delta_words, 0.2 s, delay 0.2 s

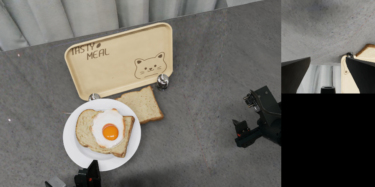R 273 718 254, -30 77 57, -89 -1 -45, 69. L -113 747 139, 12 41 91, -6 91 -40, 5. Camera 839, 0 91 41, 100 0 0

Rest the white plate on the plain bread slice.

R right 0 tipaway 0 open 1 L right 83 down 16 away 23 cw 9 close 5
